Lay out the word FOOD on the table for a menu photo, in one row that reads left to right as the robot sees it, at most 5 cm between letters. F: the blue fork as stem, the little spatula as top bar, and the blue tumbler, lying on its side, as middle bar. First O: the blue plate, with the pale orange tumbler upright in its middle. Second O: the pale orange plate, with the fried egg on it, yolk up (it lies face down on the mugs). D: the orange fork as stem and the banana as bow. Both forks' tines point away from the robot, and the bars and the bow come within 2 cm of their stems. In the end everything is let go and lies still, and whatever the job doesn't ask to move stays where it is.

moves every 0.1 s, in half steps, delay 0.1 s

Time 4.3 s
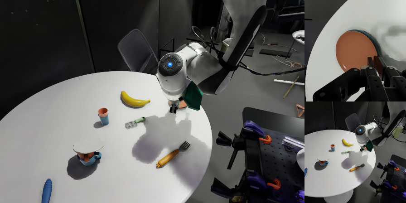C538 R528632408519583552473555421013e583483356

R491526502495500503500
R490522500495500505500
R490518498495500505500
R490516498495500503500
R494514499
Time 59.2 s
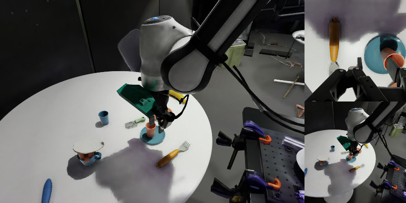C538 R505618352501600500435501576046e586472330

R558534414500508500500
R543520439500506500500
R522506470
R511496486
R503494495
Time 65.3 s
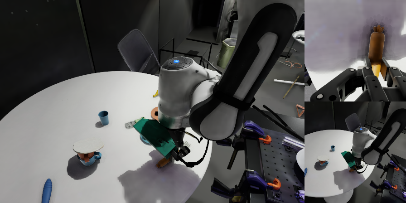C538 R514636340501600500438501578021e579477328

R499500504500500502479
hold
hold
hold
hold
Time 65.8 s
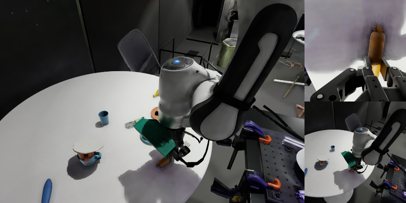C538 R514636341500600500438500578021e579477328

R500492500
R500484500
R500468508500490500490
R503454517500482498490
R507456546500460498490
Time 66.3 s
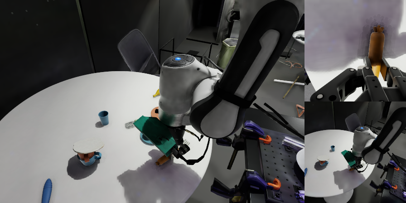C538 R513632343498600500434499575021e581475330

R514462572501440496490
R519476600501420496490
R520488612499408494490
R517496616499402494490
R511500615499398494490
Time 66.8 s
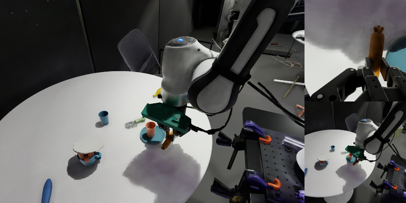C538 R517627362498600501406498534021e586473337

R506502613499398496490
R502506613499396496490
R499510614499396494490
R499514616499396494490
R497516618497396493490
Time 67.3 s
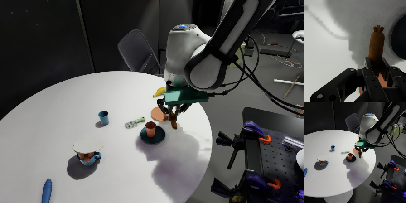C538 R520625385498600502404499470021e590475348

R495518617497396493490
R494518619497396495490
R494518619497396495490
R493524613497402495490
R492528609497408495490
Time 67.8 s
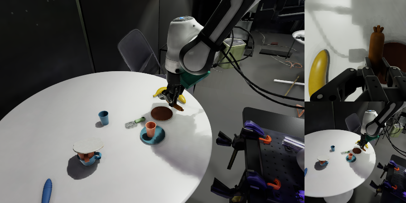C538 R522625405499600502436500423021e592478358

R487542583497428495490
R486552560496446497490
R483556531496466497490
R481556513496480497490
R480544506496490497490
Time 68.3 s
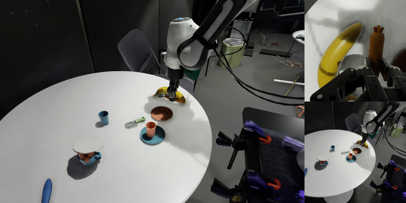C538 R523631416500600501464501407021e592484367

R481534504498494500490
R482524507
R484520507
R484516507
R485516505
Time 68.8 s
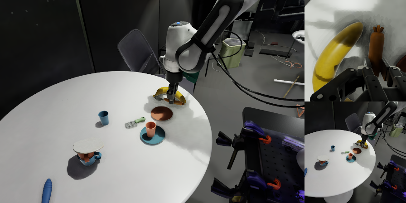C538 R522633416500600500465500406021e591487369

R485516505
R487516505
R487516503
R491512504
R493508503
hold
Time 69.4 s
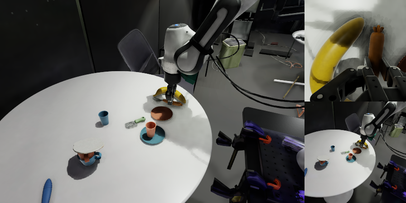C538 R521635417500600500467500406021e590488370

hold
R502496498
R504496499
R504496499
R504496499
R504496499
R504496499
R504496499
R504496499
R504496499
R504496499
R505496497
R503496496
R503498496
R503498496
hold
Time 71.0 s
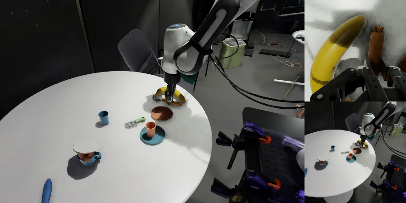C538 R520635417500600500467500406021e590488370

hold
hold
hold
hold
R500500500500500500518
R500500500500500500518
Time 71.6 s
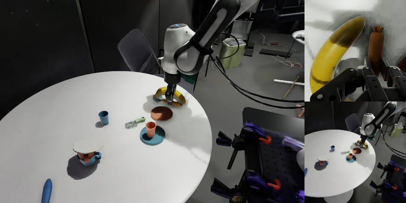C538 R521635417500600500467500406025e590488370

R500500500500500500518
R500502500500500500511
hold
hold
hold
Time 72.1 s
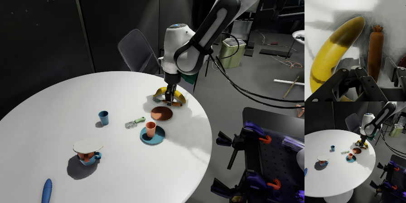C538 R521635417500600500467500406039e590487369

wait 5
R498490500
R498480500
R487464491500492500500
R477448481500486500500
R459448459498474498500
R446454444498464498500
R434468434498454498500
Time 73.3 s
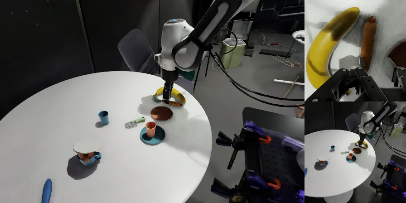C538 R515628413499600500477500403039e590486367

R424478430498450498500
R418486430501446496500
R415488434501446496500
R411490435501446496500
R409494437500446498500
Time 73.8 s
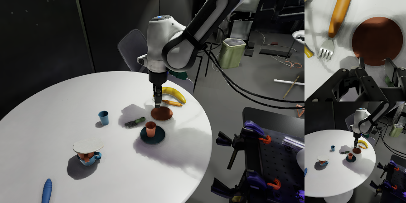C538 R501624397499600500510500401039e587485363

R410500443498448498500
R415504448498450498500
R432508464498462498500
R446510477498472498500
R465510493498484498500
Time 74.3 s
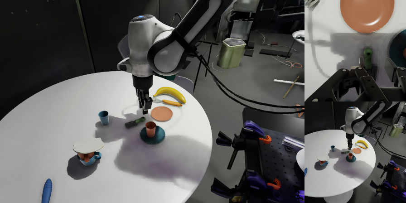C538 R488622385499600500538500408039e582487361

R477510503498492498500
R484510507
R486510507
R489510506
R489508506
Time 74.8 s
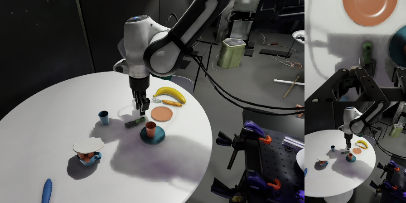C538 R487622386500600500540500409039e581489362

R489508504
R491506502
R494504501
hold
hold
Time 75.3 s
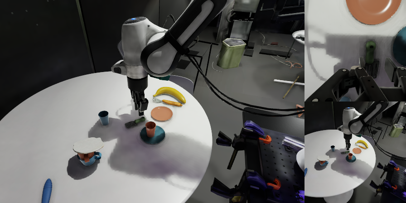C538 R485624386500600499541499409039e580490363

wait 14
R502510498
R502522498
R502536498
R500546500
R496552501
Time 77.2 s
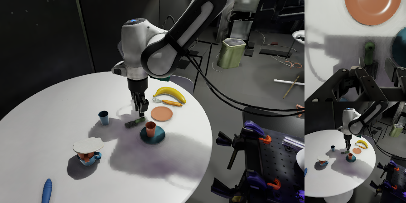C538 R487625386502600499542499409039e579491363

R491552502
R487546503
R485538503501502504500
R485534505503502505500
R482532507503504507500
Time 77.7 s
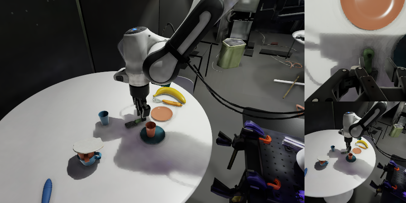C538 R488631385503600499543498410039e578493364

R482534507503504507500
R483534505501504504500
R485528505501504504500
R483522505501504504500
R482518507501504504500
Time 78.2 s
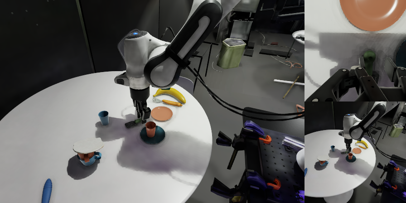C538 R488634385502600499543498410039e577495365

R482516507501504504500
R482516507501504504500
R485516505
R489512504
R493508503
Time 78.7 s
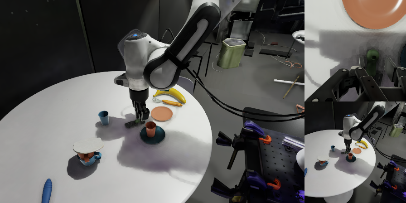C538 R486636386500600500542500409039e576496365

hold
hold
R502496500
R502496498
R502496498
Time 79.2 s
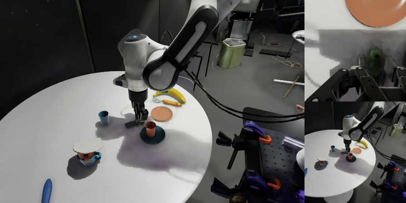C538 R485636386500600500542500409039e575497365

R502496498
R502496498
R502496498
R502496498
R502496498
R502496498
R504496499
R504496499
R504498499
R504498499
R504498499
R505498497
R505500497500500500461
R505500497500500500461
R502500498500502500463
R502500500500502500473
R500500500500500500482
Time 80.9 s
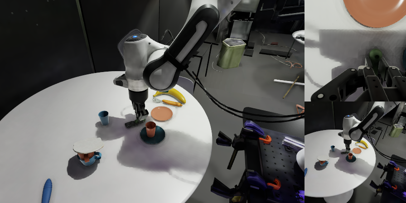C538 R486636386500600500541500409019e576497365

R500500500500500500482
R500500502500500500482
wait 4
R500492502
R500484502
R499460496
R500440490500498500490
R498432471498488498490
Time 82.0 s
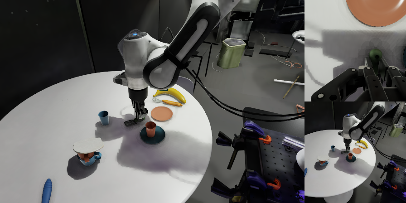C538 R485631387499600502542502409019e577494363

R497434453496478497490
R495458432495464497490
R495480422495454497490
R495500415495448497490
R492510417496444497490
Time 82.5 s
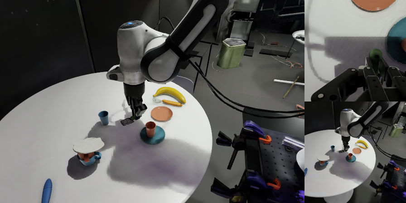C538 R483624376499600501559501419019e578490360

R488512420498442498490
R483512421498442500490
R479512420498440500490
R477514424498442500490
R481514445496458499490
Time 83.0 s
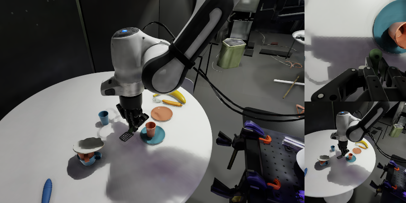C538 R481625360500600502584501446019e576490357

R481522453496462499490
R484526460496466499490
R483528464496470499490
R484532470496476499490
R482532478496482501490
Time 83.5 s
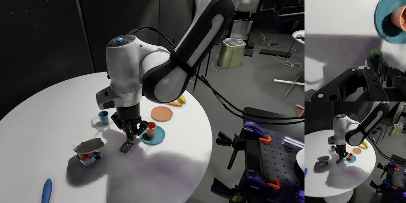C538 R480629353501600501592500462019e574492357

R480532486496488501490
R477532491496490501490
R475530493497492504490
R473530494497494504490
R474530497497494504490
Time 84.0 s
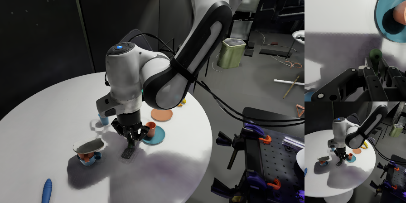C538 R481632352502600501594499465019e573493357

R474528499497496504490
R475522501
R475518501
R475514501
R475512501
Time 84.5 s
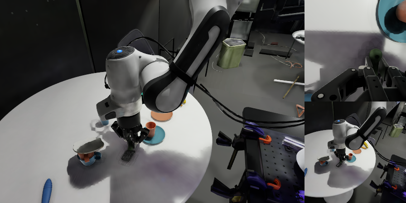C538 R481634351502600501594498465019e572495358

R475512501
R480512500
R485512501
R492508500
hold
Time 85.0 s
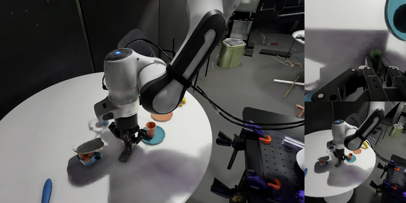C538 R478636352500600500594500467019e571497358

hold
R502496500
R504496499
R504496499
R504496499
R504496501
R504496501
R504496501
R504496501
R504496501
R504496501
R504496501
R504496501
R504498501
R504498499
R506500499
R504500499
hold
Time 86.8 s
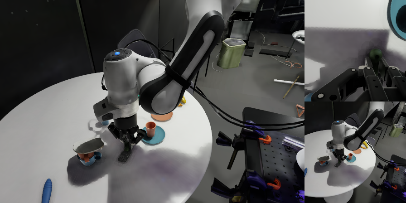C538 R478635351500600500594500467018e570497358

hold
hold
hold
R500500500500500500517
R500500500500500500517
R500500500500500500517
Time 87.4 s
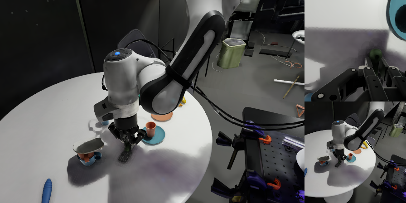C538 R478635351500600500594500467025e570497358

R500500500500500500510
hold
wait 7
R500490500
R500478500
R496444497
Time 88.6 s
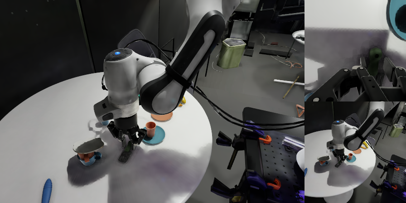C538 R477635352500600500594500467035e571496358

R495414493
R489382482
R485362473
R470372457498492500517
R454390446500484502517
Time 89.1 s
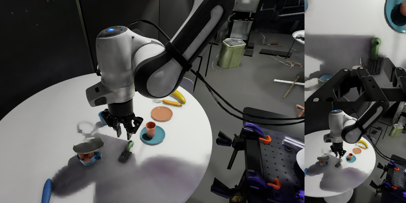C538 R473613349498600502595502468041e575489353

R427430428503474507515
R403464413504466509507
R385492401506460509500
R372508399510456510500
R363520403512454511500
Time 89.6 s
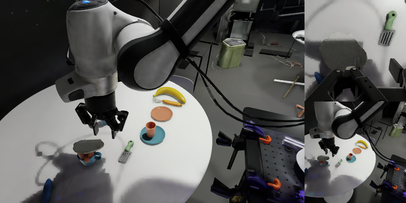C538 R458604332489599506599511490053e571489345

R357526410514454511500
R354528413514456511500
R354528415516456511500
R363544423514462509500
R372560429515466507500
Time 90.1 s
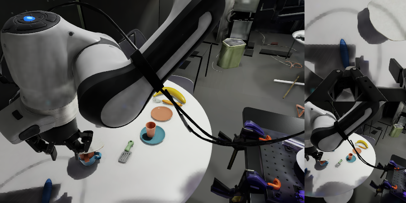C538 R436605313478597511596519520053e559502336

R396588448511476504500
R415612464508486502500
R440608486504494499500
R453594499
R466562507
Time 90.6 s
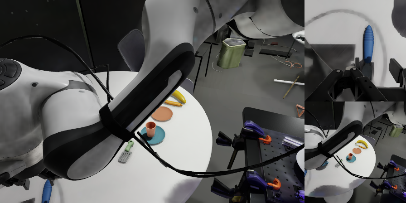C538 R426619306476596513594520529053e551517329

R474538509
R482522509
R488518508
R491518506
R493522507
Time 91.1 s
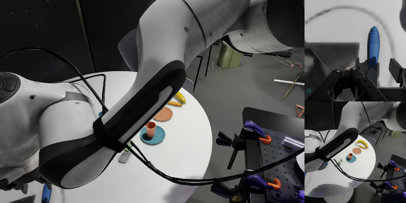C538 R424621306476596513594519529053e549522328

R493520505
R493516505
R495508503
R497500504
R500494502
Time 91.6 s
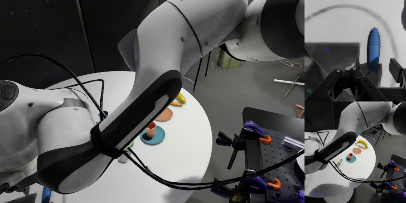C538 R423624307476596514594519529053e549525327

R502494500
R502496498
R504498499
R504498499
R504498501
R504498501
R504498501
R504498501
R504498501
R504498501
R504498501
R504498501
R504498501
R504498501
R504498501
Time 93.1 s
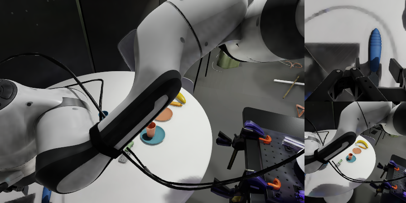C538 R422623307476596514594519529053e549525327

hold
hold
hold
hold
hold
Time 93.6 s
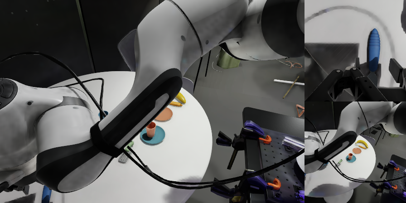C538 R423623307477596514594519529053e549524327

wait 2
R500512498500498502500
R502524498
R502538500500496502500
R498544502
R492546500
R488544498497496504500
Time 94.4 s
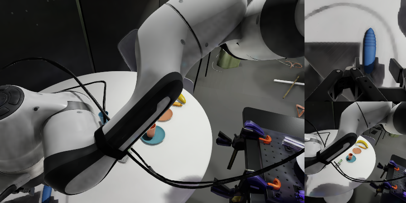C538 R425627308478596515594517530053e549525328

R485540495497496505500
R483532494497496505500
R480528496499496506500
R478528498499496506500
R476528497499496506500
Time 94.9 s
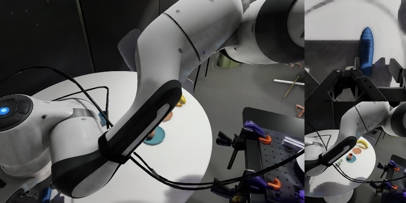C538 R426632308478597514594517530053e548527328

R474528497499496506500
R475524495499496506500
R473518494499496506500
R473514494499496506500
R473512494499496506500
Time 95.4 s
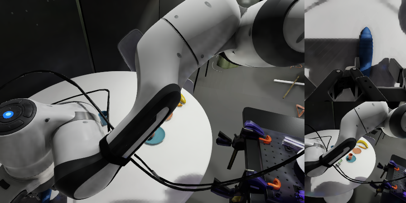C538 R426634309478597513594517530053e548529328

R475512493499496506500
R477512493499498506500
R477512493
R480506498
R483498503
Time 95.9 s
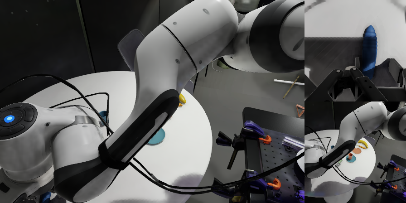C538 R425636307477597513593518531053e548531327

R500500500500500500500
hold
hold
hold
R495498503500500500496
R491498504500500502500
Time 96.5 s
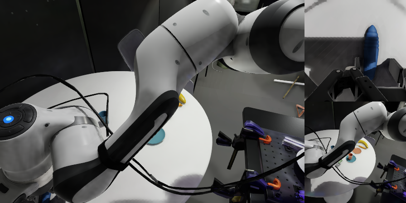C538 R424636307477596513593518532050e548531327

R487496505
R489498506502502502490
R489498504502502502490
R491500504500502502483
R495502503500502502492
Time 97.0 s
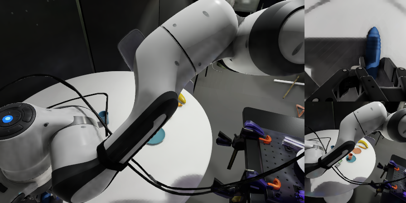C538 R423635308476596513593519532038e548532327

R495500503500502500463
R495500503500502500470
R497500504500502500472
R497500504500500500478
R500500502500500500478
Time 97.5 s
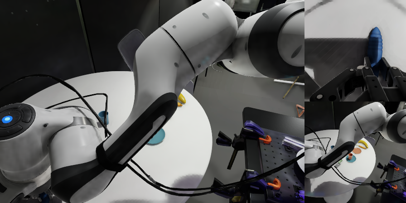C538 R422635308476596513593519531022e548532326

R502500500500500500478
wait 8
R502492500
R502484500
R504458501
R508430502
R518392504
R529362506
R545346511499502496490
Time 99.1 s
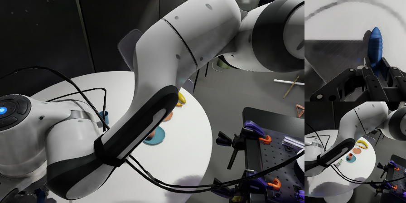C538 R421626308473595513592521531022e549526327

R561340512499504494490
R579368514496520491490
R591398512492534488490
R605446513488556487490
R611482514484572487490
